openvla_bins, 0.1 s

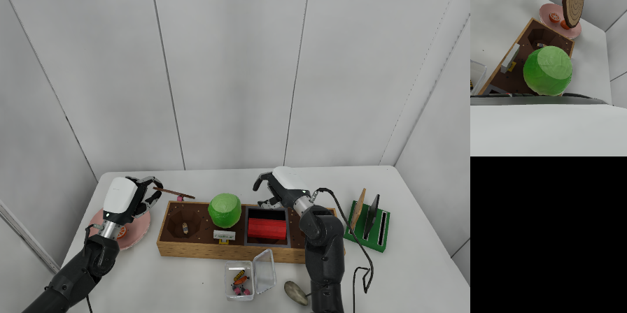R 66 114 825, -79 41 45, -22 -89 41, 31, tips -60 126 174, -54 179 166, -41 122 106, -58 127 97, -85 124 93. L -217 102 832, 60 -1 80, 8 -99 -8, 4, tips -7 148 176, -6 170 178, 5 124 115, 24 129 113, 45 130 116. Camera 834, -1 -74 -68

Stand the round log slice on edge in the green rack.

122 124 128 125 116 135 79 128 128 128 128 128 128 128 128 128 128 128 128 128 128 128 132 127 128 125 137 117 0 128 128 128 128 128 128 128 128 128 128 128 128 128 128 128
